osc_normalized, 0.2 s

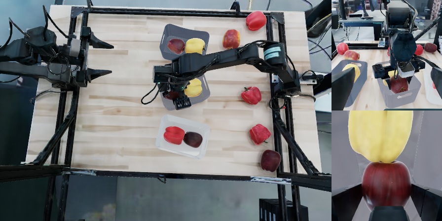R -33 4 60, -6 16 -99, -95 -30 1, 69. L 2 221 281, 1 -99 -17, -100 -1 0, 80. Camera -309 25 959, 21 1 -98, 3 -100 0

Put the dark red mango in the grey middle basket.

[0.000, 0.000, -0.023, 0.000, 0.000, 0.000, 0.30, 0.000, 0.000, 0.000, 0.000, 0.000, 0.000, -1.00]
